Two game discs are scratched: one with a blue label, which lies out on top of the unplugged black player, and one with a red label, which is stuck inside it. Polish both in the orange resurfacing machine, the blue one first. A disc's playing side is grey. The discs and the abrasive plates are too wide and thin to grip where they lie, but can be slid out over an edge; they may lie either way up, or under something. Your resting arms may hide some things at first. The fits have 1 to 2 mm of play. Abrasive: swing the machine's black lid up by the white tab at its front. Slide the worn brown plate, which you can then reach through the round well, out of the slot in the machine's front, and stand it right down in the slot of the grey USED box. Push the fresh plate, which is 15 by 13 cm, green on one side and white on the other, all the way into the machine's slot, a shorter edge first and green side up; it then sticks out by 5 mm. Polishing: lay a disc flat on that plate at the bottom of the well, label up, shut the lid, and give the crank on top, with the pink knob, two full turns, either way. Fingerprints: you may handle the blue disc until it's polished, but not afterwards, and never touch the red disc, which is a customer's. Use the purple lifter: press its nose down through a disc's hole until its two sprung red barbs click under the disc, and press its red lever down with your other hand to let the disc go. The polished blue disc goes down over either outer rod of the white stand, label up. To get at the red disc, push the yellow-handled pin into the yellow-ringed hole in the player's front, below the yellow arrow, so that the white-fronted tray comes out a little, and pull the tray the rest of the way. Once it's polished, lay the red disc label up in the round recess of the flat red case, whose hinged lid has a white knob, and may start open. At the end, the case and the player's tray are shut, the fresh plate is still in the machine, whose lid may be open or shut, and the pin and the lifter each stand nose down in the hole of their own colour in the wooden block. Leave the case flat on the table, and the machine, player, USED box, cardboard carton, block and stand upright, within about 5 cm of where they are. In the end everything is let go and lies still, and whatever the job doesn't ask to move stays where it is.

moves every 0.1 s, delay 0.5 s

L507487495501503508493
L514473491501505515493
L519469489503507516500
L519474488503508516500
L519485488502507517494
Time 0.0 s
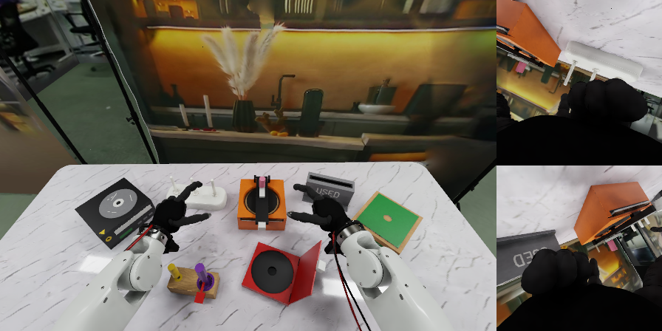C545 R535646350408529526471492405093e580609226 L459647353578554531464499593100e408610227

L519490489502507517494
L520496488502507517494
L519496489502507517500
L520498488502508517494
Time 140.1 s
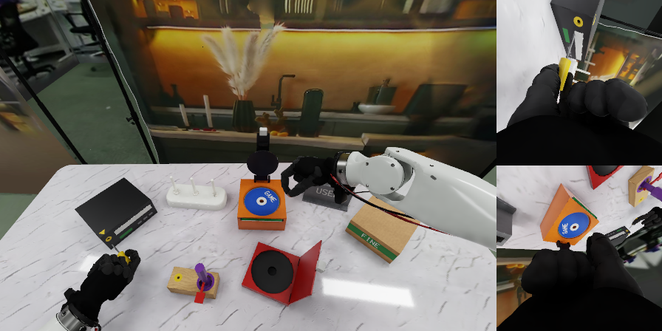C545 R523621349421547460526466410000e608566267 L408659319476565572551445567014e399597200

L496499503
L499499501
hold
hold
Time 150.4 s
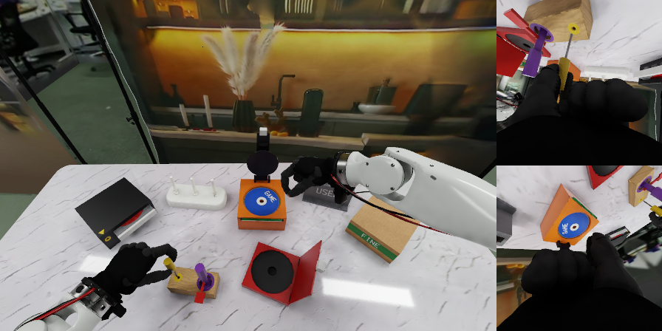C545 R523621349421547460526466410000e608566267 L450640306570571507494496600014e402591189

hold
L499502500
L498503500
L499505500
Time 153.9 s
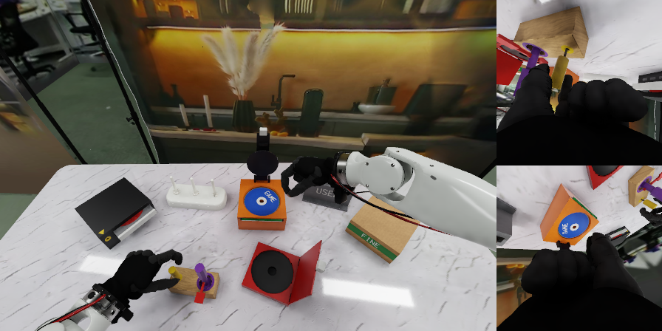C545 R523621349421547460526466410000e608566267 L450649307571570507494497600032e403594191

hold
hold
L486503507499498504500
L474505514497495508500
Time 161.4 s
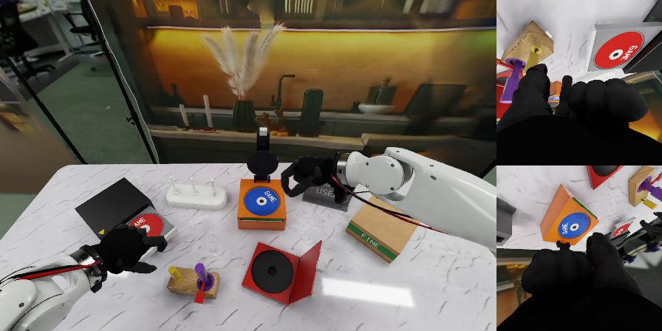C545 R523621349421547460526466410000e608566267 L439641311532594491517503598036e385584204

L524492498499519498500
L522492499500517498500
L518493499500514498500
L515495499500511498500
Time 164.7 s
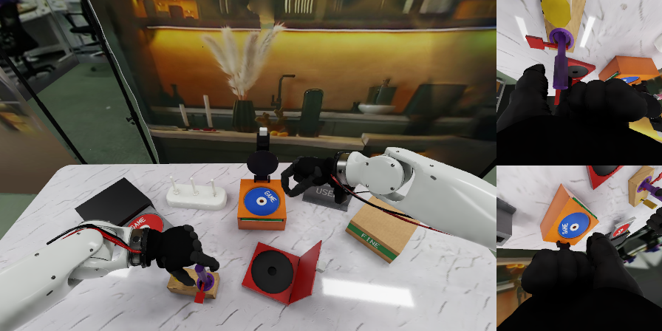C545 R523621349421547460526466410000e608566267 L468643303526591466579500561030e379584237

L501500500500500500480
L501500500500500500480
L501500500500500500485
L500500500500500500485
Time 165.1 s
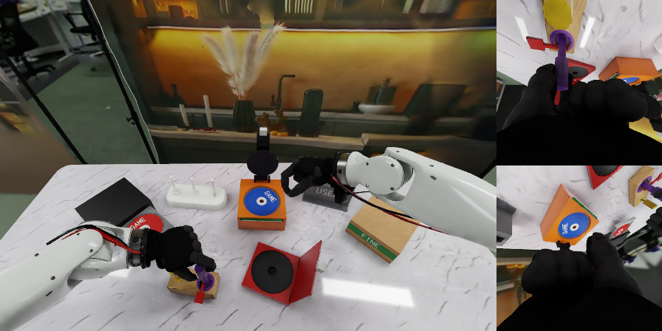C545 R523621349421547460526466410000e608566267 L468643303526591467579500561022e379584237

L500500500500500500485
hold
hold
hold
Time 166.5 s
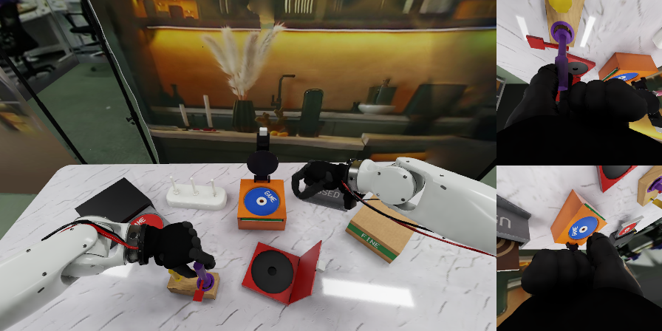C545 R533625349418547468520470407000e611565262 L469637303526590466579501562019e378582238

R513493500 L517486523501494500490
R503498499 L519488527501492499490
L521488530501492499490
L513492519500495500490
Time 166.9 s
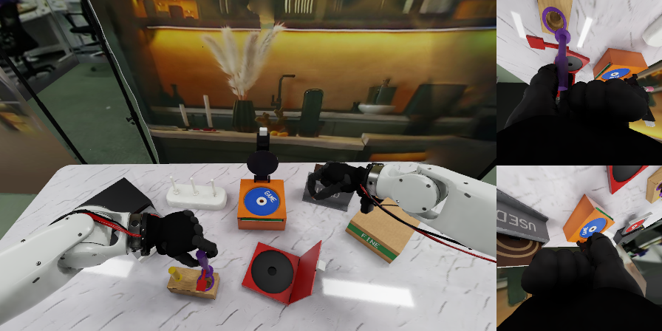C545 R545623350416548476512473404000e614562257 L472631310528590468574501568019e379583240

L513494520500495499490
L516497526500492500490
L521495530501491500490
L514496519501495499490
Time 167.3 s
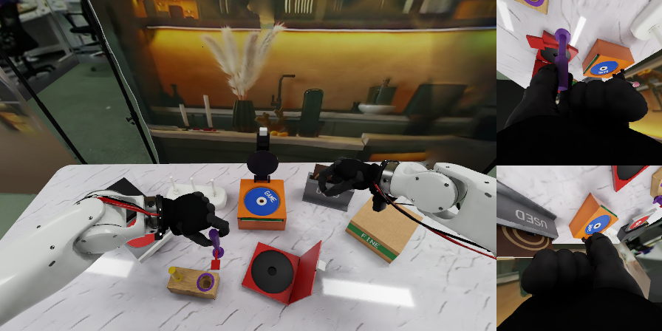C545 R548621350415549478510474404000e616560254 L479626320531591472566501575019e384588246

L514497520500495499490
L516500527500492500490
L521497530501491500490
L514498519500495500490
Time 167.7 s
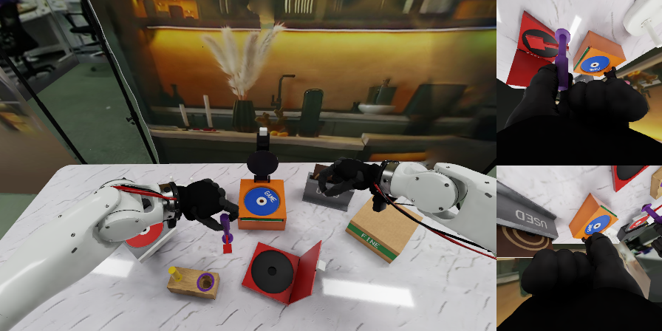C545 R548621350415549478510474404000e616560254 L486625330534591475558501582019e391593252

L514497520500495500490
L516497527500492500490
L521494530500491499490
L514496519500495500490
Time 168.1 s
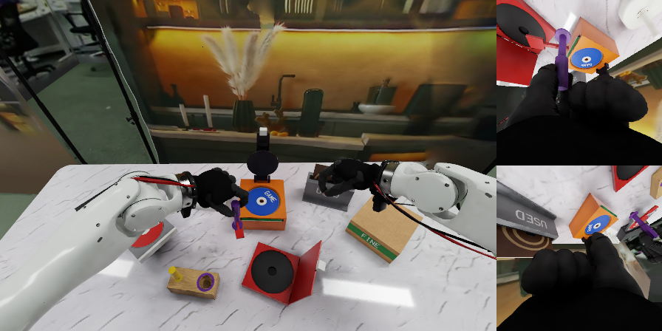C545 R548621350415548478510474404000e616560254 L492624340536591479549501587019e398597258

L514495519500495500490
L515494527500492500490
L518492527501492500490
L513494519501495500490
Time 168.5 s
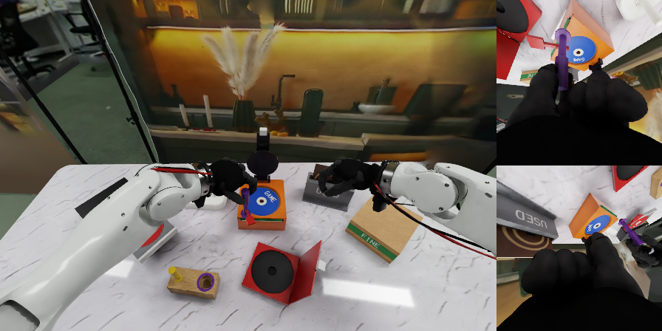C545 R548621350415548478510474404000e616560254 L498623350538591483539501592019e407599264

L511499514500496500490
L508503515500496500490
L508503513500497500490
L505502510
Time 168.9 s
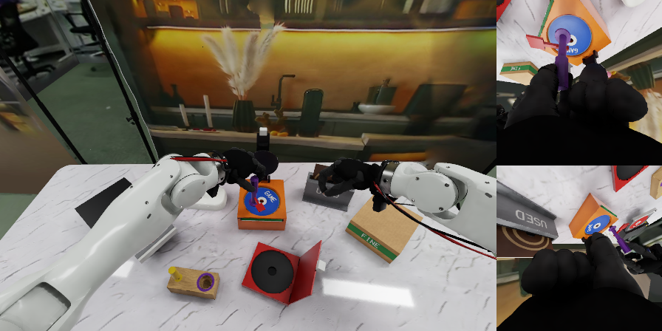C545 R548621350415548478510474404000e616560254 L504621359540591487530501595019e415599270

L503504505
L501506502
L500508501
L500508500500499500490
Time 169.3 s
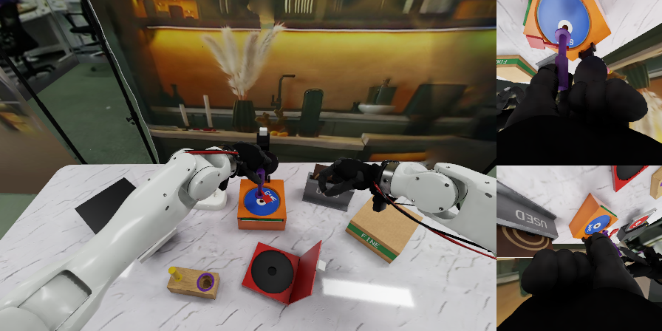C545 R548621350415548478510474404000e616560254 L508622364540591488525501597019e420599274

L500508500
L501508500
L500505501
L499503500
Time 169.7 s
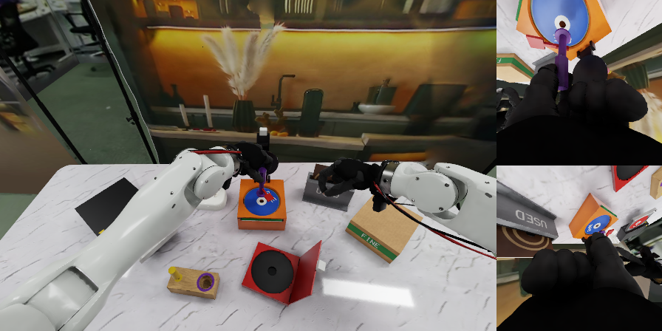C545 R548621350415548478510474404000e616560254 L509623366540591489525501597019e422599274

L500500500
hold
hold
hold
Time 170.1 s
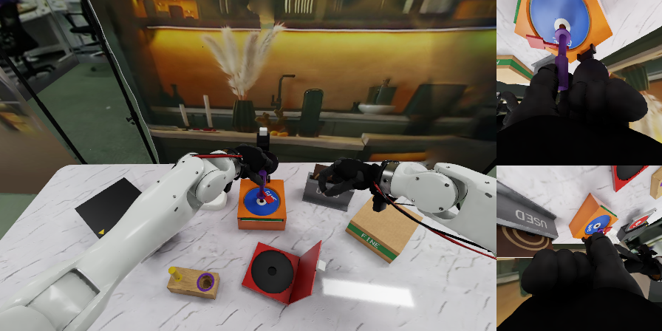C545 R548621350415548478510474404000e616560254 L509626366540591489524501597019e422599274

L500501500500499499490
L500502500500498498490
L500504500
L501506500
L500507500
L500505500
L500502500
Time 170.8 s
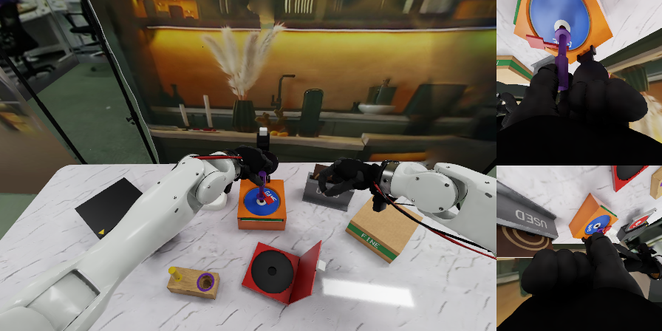C545 R548621350415548478510474404000e616560254 L509627366541590490523501597019e422600273

hold
hold
L500502500
L500503500
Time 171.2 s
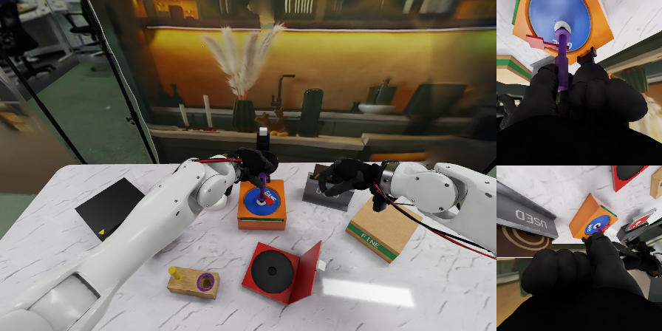C545 R548621350415548478510474404000e616560254 L509629366542590490522501597019e423600273

L500506500
L500507500
L500508499
L500508499
L500508499
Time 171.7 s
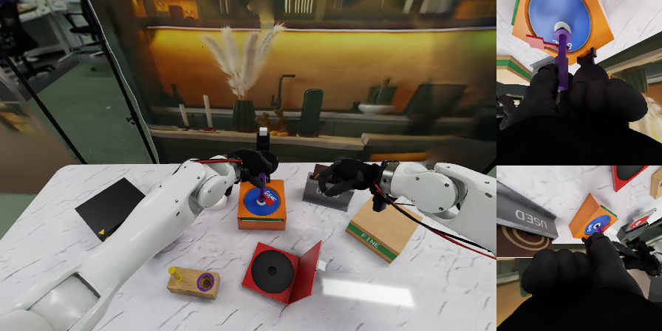C545 R548621350415548478510474404000e616560254 L509629366542590490522500597019e423600272

L500508499
L500505500
L500503500
L499503499
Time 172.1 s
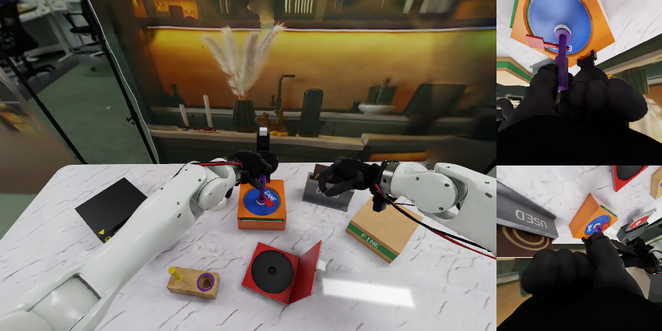C545 R548621350415548478510474404000e616560254 L509631366542590490522500597019e423601272

L499503499
L499500499
L499496499
L499493500
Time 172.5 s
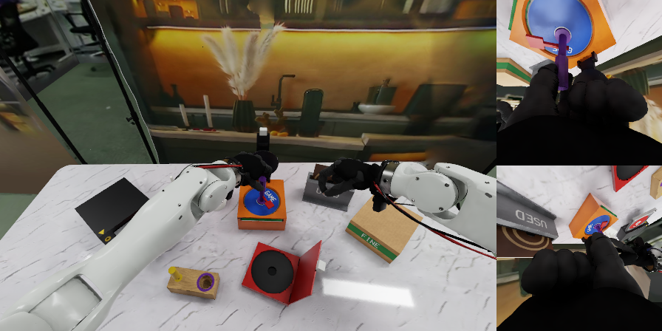C545 R548621350415548478510474404000e616560254 L509633366543590490522500597019e423601272

L499491501
L499488501
L499487501
L500484501
L500483502
L500488502
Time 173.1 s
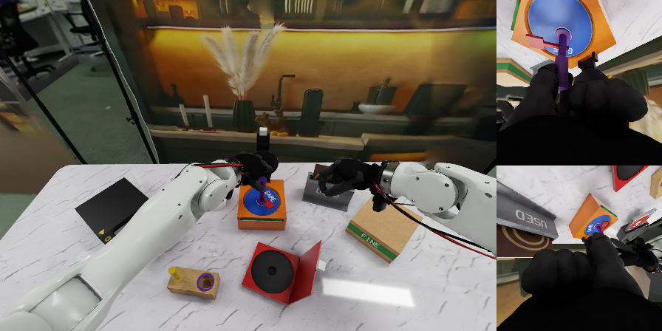C545 R548621350415548478510474404000e616560254 L509632365542590490523501597019e423601272

L499493502
L499497501
L499497501
L499497501
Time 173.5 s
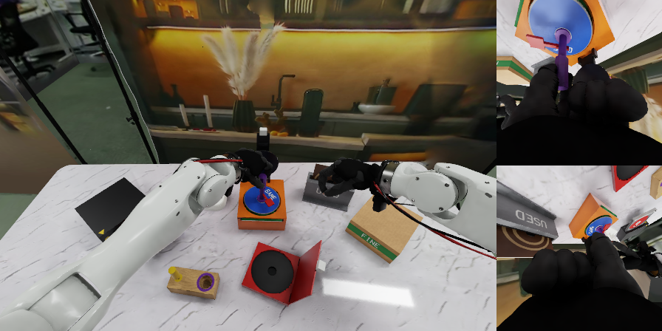C545 R548621350415548478510474404000e616560254 L509627365542590489523501597019e423600273

L499497501
L500498501
hold
hold
hold
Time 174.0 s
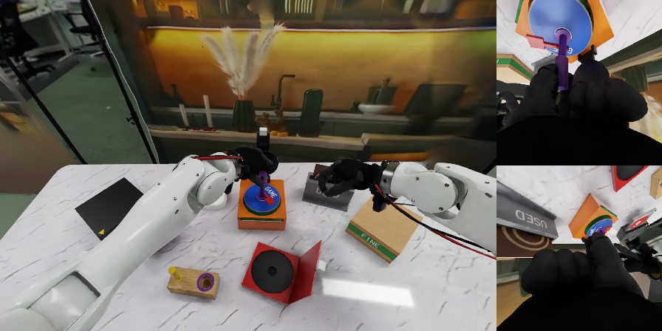C545 R548621350415548478510474404000e616560254 L509626365542590490523501597019e423600273

hold
L496491498500499500490
L492483495500497500490
L481487489501493499490
L472497483501490499490
L472504482500491500490
R488508504502503502500 L474503490500491500490
R475516507504505503500 L472501497500490500490
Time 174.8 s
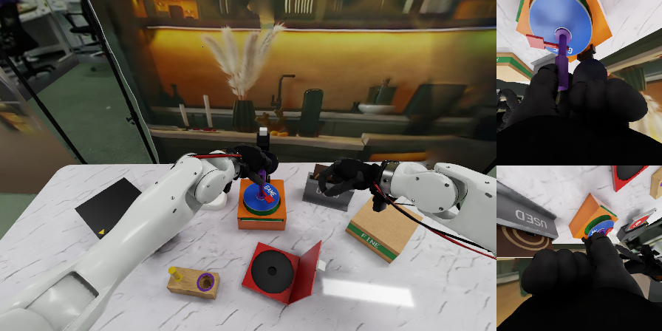C545 R548621350415548478510474404000e616560254 L507622365542590491520501598019e420600271

R466522504503504503500 L470501500500490500490
R477516501501502502500 L480502500500493500490
R477513502501502503500 L481500504500493500490
R472513507503505503500 L476497509500492500490
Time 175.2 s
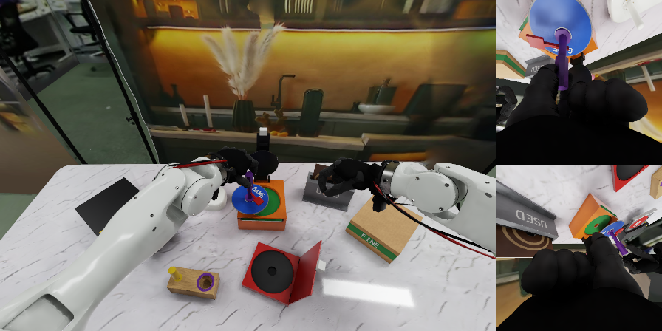C545 R548621352414548482507476403000e615561255 L497621360544590498506500600019e414602265

R465517505503505504500 L471496513500490500490
R476512501502502503500 L481498508500493500490
R476508502502502502500 L486493510500495501490
R472505508504506502500 L484488516500494501490
